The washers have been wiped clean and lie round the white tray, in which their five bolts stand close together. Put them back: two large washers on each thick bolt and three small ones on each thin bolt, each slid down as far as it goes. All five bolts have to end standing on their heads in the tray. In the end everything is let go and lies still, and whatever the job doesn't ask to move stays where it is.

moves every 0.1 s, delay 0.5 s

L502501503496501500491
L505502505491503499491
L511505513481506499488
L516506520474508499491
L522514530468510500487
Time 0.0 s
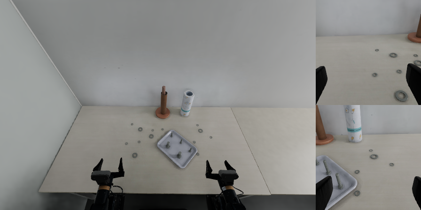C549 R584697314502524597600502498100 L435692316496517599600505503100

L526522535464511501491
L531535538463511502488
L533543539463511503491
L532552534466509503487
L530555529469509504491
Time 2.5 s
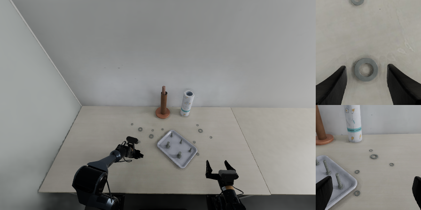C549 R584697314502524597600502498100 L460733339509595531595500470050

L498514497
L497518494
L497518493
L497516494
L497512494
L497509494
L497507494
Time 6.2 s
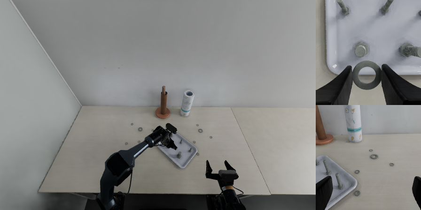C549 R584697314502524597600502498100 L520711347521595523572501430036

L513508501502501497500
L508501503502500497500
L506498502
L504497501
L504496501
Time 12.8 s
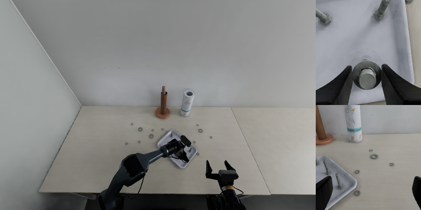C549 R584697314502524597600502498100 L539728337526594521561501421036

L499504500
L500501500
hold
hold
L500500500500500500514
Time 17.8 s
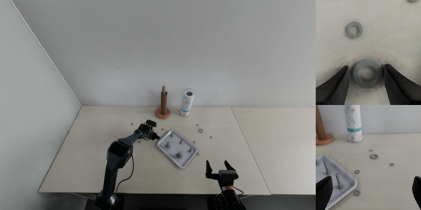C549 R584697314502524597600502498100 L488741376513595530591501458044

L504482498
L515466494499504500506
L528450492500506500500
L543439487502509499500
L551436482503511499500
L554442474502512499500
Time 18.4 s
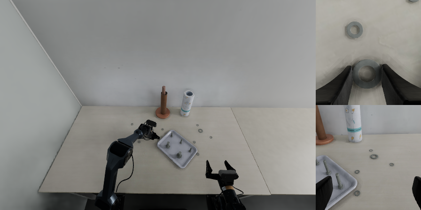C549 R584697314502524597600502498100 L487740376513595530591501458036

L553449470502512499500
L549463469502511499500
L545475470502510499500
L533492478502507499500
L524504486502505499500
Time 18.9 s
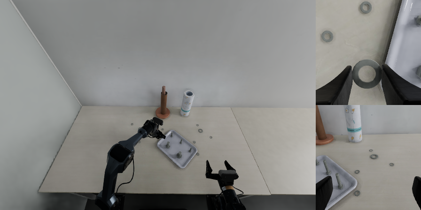C549 R584697314502524597600502498100 L501725370515595526586501449036

L513507495502503499500
L506509500
L502506501
L502501502
L501498502
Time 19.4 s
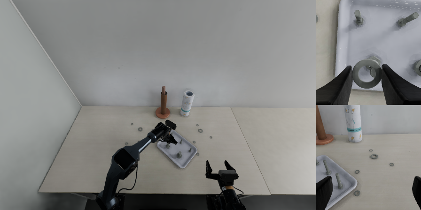C549 R584697314502524597600502498100 L519717357519595524578501437036

L501497503
L501497503
L501497502
L501497502
L501497502
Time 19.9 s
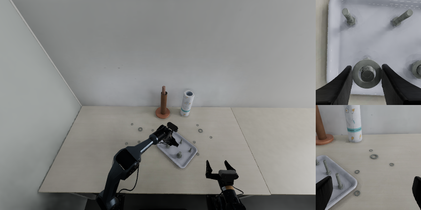C549 R584697314502524597600502498100 L521720356519595524577501436036

L501497501
L501497501
L501498501
L501498501
L501498501
L501498501
L501498501
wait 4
L498501497
L497503495
L497505494
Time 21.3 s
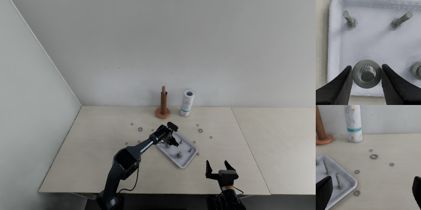C549 R584697314502524597600502498100 L521720357520595525577501436036

L496505493
L497503494
L498502495
L499501496
L499501496
L499501496
L499501496
L499501497
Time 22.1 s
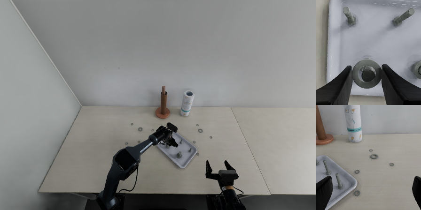C549 R584697314502524597600502498100 L520721356520595526577501436036

L500500498
hold
hold
hold
hold
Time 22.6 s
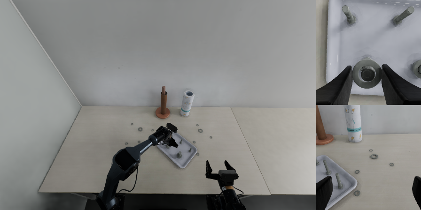C549 R584697314502524597600502498100 L520721355520595525577501436036

L499502499
L498503498
L498504498
L499504499
L500504500
L500504500
L500505500
L500505500
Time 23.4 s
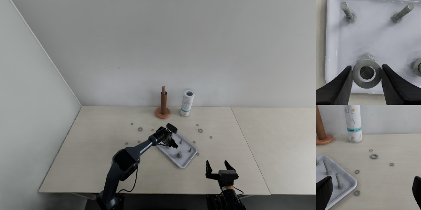C549 R584697314502524597600502498100 L520722355519595525577501436036

L500506500
L500506500
L500507501
L501507501
L501510501
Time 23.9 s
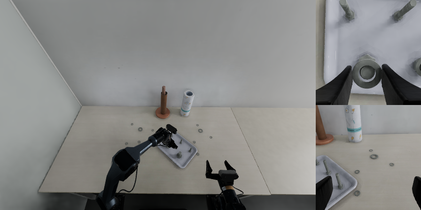C549 R584697314502524597600502498100 L519723354520595525577501436036

L500513500
L500513500
L499514499
L499515499
L499514499
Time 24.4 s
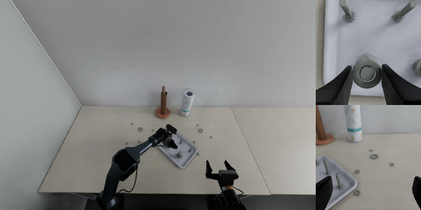C549 R584697314502524597600502498100 L520724355520594526577501436036

L500514499
L500515500
L500513500
L499514499
L499515499
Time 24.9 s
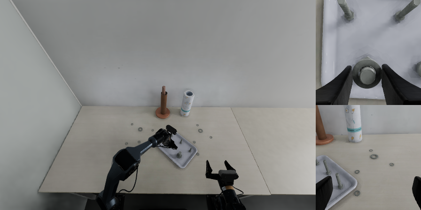C549 R584697314502524597600502498100 L520726355521594526577501436036

L499513499
L499511499
L499509499
L499508500
L500508500
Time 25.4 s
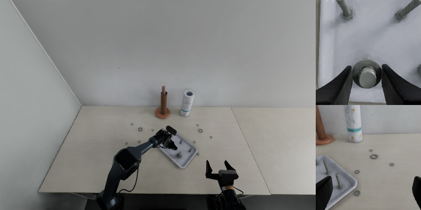C549 R584697314502524597600502498100 L520728355521594526577501436036

L499508499
L500506500
L500503500
hold
hold
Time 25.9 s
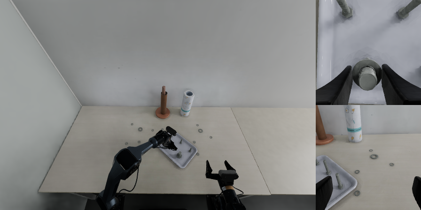C549 R584697314502524597600502498100 L520730355521594526577501436036

hold
L500499500500500500514
L500499500500500500514
L500490500500500500508
L500482500
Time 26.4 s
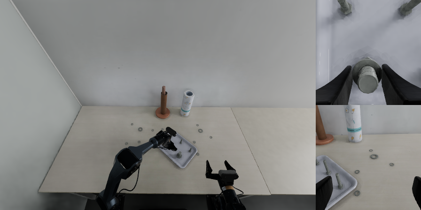C549 R584697314502524597600502498100 L519732354520595525577501436036

L497462500
L495442501
L484436509501497499500
L474440517501494499500
L458464532500489499500
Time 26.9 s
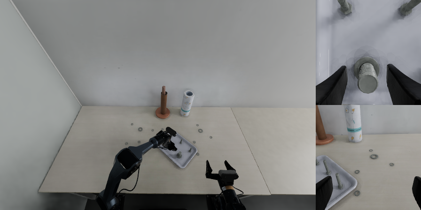C549 R584697314502524597600502498100 L519732354519595525577501436049

L449484542499486500500
L444502547499485500500
L444514547499486500500
L444525544499486500500
L445529543500486499500
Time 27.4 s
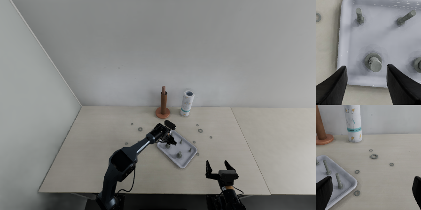C549 R584697314502524597600502498100 L515713358518595527579502439049

L446529539500487498500
L446530536500488498500
L451528530501489498500
L456526525501490499500
L465522519501493499500
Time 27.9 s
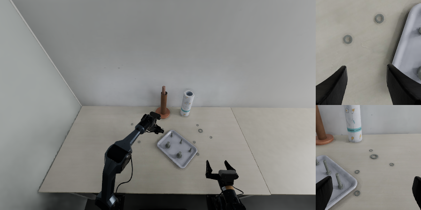C549 R584697314502524597600502498100 L492717377511595529591502458049

L472520514501494499500
L481515509501496499500
L488512505
L494508501
L496505500
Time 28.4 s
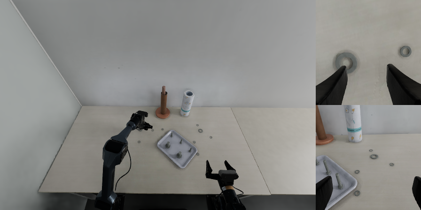C549 R584697314502524597600502498100 L471730390506595531597502474049

L498502499
L498502499
L498501499
L498501499
L498501499
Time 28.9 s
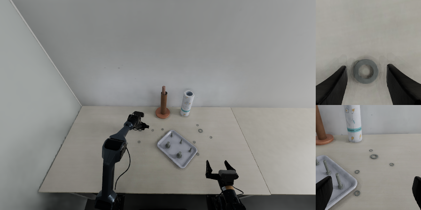C549 R584697314502524597600502498100 L465735393505594532598502478049

L499501499
hold
hold
hold
L500506498
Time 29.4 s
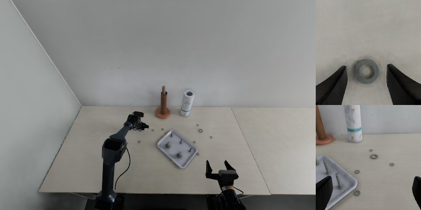C549 R584697314502524597600502498100 L465735393506595532598501478049

L500511498
L500513498
L500514499
L501510500
L501507501
L501503502
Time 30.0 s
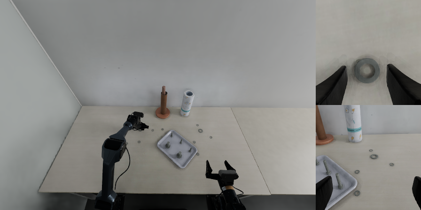C549 R584697314502524597600502498100 L464736392506595532598501478049

L501501502
L501501501500500500494
L501501501500500500494
hold
hold
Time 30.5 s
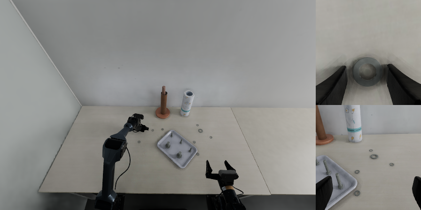C549 R584697314502524597600502498100 L464740392506595531598501478049

hold
hold
L500500500500500500488
L500499500500500500488
L500499500500500500494
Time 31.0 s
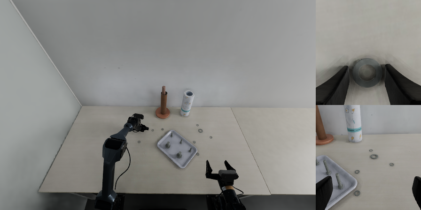C549 R584697314502524597600502498100 L464741392506595532598501478044

L500498499
L505492498500501500500
L509485497500502500500
L524474492500505500506
L539463488500508500500
L553454483501511500500
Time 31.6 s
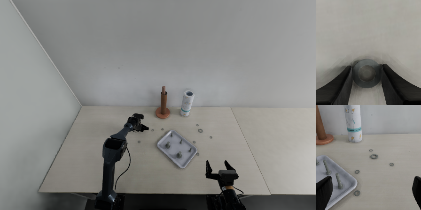C549 R584697314502524597600502498100 L464741392506595532598501478036

L560449480503513499500
L561451474503513499500
L560454470502513499500
L559457465502513499500
L557460462502513500500
L555465459502513500500
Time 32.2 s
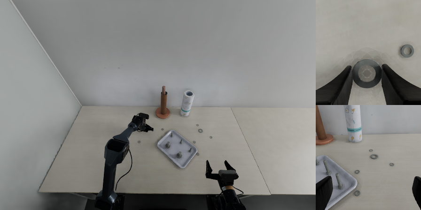C549 R584697314502524597600502498100 L477733387508596528595501469036

L552468458502513499500
L545477461502512499500
L539484463502511499500
L528496472502508499500
L519506479502505499500
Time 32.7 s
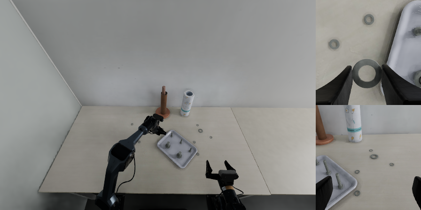C549 R584697314502524597600502498100 L502721373514595526587500451036

L510508489502502499500
L505505496
hold
hold
L499497500
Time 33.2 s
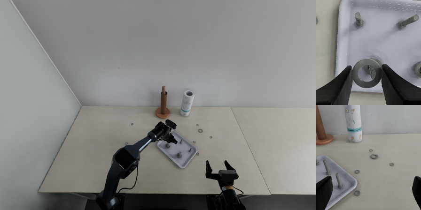C549 R584697314502524597600502498100 L519718358519595523577500437036

L499497499
L499497499
L500496500
L501495500
L501495500
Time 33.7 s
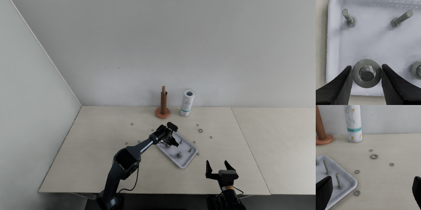C549 R584697314502524597600502498100 L521720356520595524577500436036

L501496500
L500498500
hold
hold
hold
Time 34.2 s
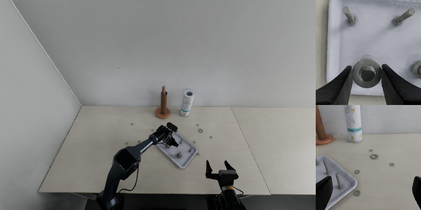C549 R584697314502524597600502498100 L520721356519595525577501436036

L499502498
L498503497
L499504496
L499503497500501500500
L500502498
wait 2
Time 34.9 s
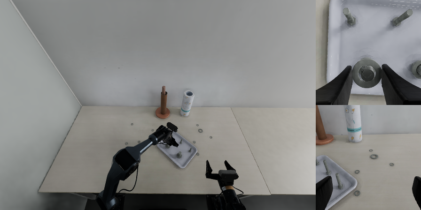C549 R584697314502524597600502498100 L520720356520595525577501436036

hold
hold
L500501499
L499503499
L499504498
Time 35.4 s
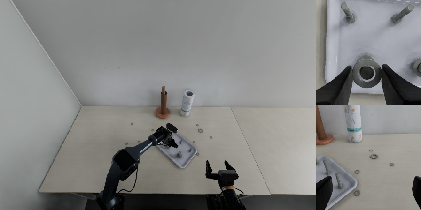C549 R584697314502524597600502498100 L520721355520595525577501436036

L499504499
L500504499
L500504500
L500505500
L500505500
L500506500
L500507500
L500508500
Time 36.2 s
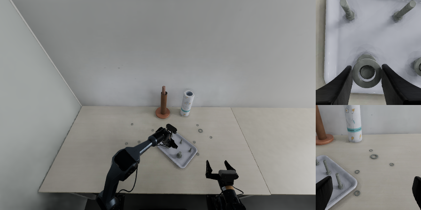C549 R584697314502524597600502498100 L519723354520595525577501436036

L500508500
L500511500
L500513500
L500514499
L500515499
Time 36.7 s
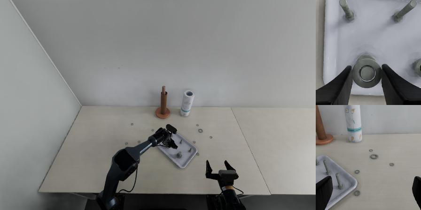C549 R584697314502524597600502498100 L519723355520594526577501436036

L500516499
L499514499
L499515499
L499515499
L499514500
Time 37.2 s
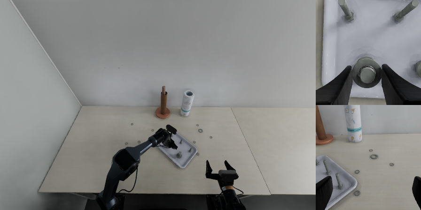C549 R584697314502524597600502498100 L520725355521594526577501436036

L499512499
L499509499
L499508499
L499508499
L499508499
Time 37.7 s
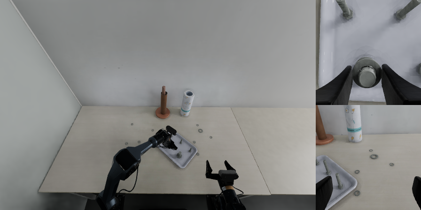C549 R584697314502524597600502498100 L520728355521594526577501436036

L499506499
L500504500
hold
hold
hold
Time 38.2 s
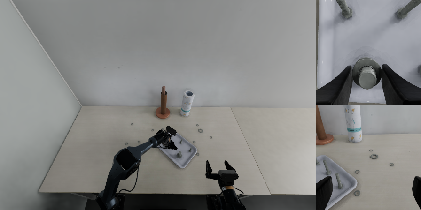C549 R584697314502524597600502498100 L520729355521594526577501436036

hold
hold
L500498500500500500514
L500498500500500500514
L500489500500500500508
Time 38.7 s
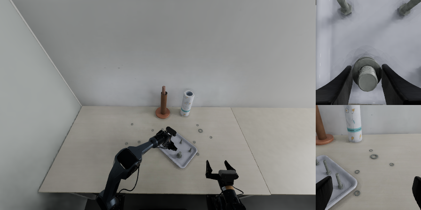C549 R584697314502524597600502498100 L519731354520595525577501436036

L500480500
L497461502501499500500
L494444504
L484446518503495498500
L475457530504493497500
L463484547504489497500
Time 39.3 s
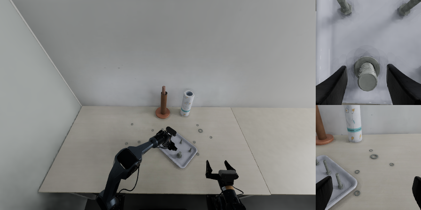C549 R584697314502524597600502498100 L519730354519595524577501436049

L457504557505487496500
L456521559505487496483
L457532558505488496483
L462535549505490497492
L465533542505491497500
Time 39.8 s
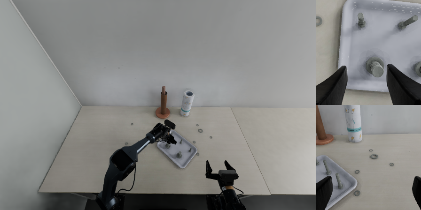C549 R584697314502524597600502498100 L515715360520594528580501440049

L473529531504493497500
L478528522503494498500
L486523512501496499500
L491519506
L495511502
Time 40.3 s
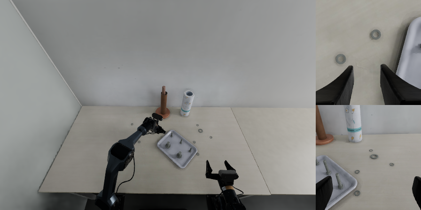C549 R584697314502524597600502498100 L498725383518591537589502454033

L496506501
L497503500
L497503500
L497503500
L496503500
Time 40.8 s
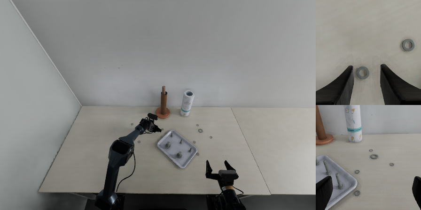C549 R584697314502524597600502498100 L492734390517590541591502459033

L497502499
L498502499
hold
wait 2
L499505500
L498509499
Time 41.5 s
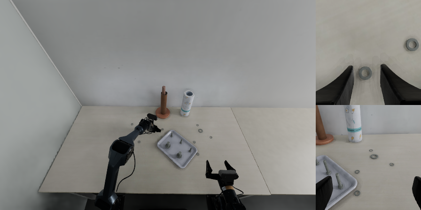C549 R584697314502524597600502498100 L491735390517590541591501460033

L498513499
L498514499
L499511500
L500507500
L500503501
hold
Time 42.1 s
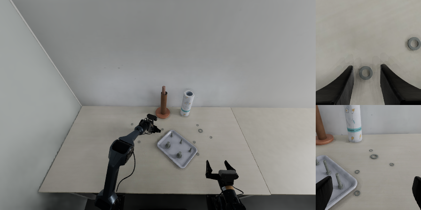C549 R584697314502524597600502498100 L490737390517590541592501460033

L500501500500500500493
L500500500501500500493
hold
hold
hold
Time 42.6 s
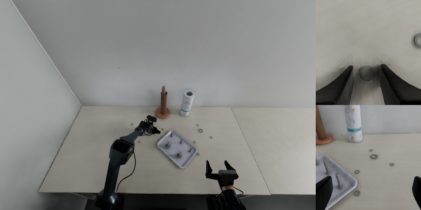C549 R584697314502524597600502498100 L490740390517590541592501460033

hold
L500499499500500500489
L500499499500500500489
L500498499499500500494
L500498499
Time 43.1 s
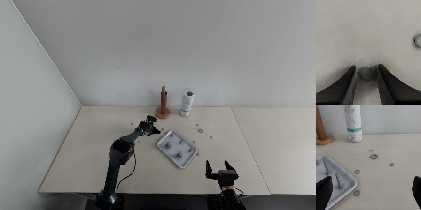C549 R584697314502524597600502498100 L490740390517589542592501460026

L504490500
L508483500499501500500
L522469499500504500507
L537455500501506499500
L552445497502509499500
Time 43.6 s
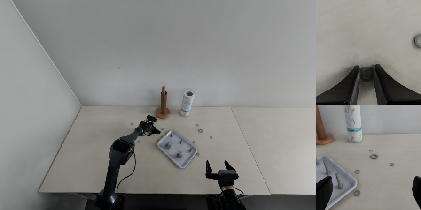C549 R584697314502524597600502498100 L490740390517589542592501460018

L560442492502510499500
L561447485502510499500
L560453479501510499500
L554469477500509500500
L549481477500508500500
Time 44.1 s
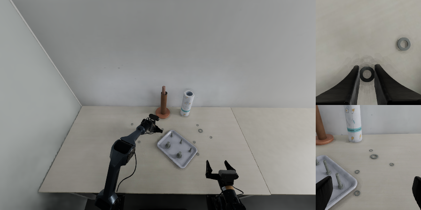C549 R584697314502524597600502498100 L496734389518590539590501456018

L536502482499506501500
L525515487499504501500
L514517494
L508514499
L504508501
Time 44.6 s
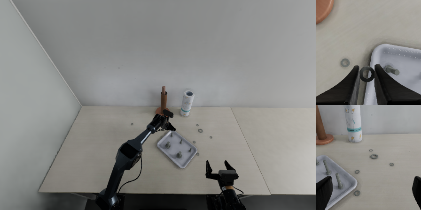C549 R584697314502524597600502498100 L521715383525589538582501443018

L502503502
L501501502
L501500502
L502500502
L502500501
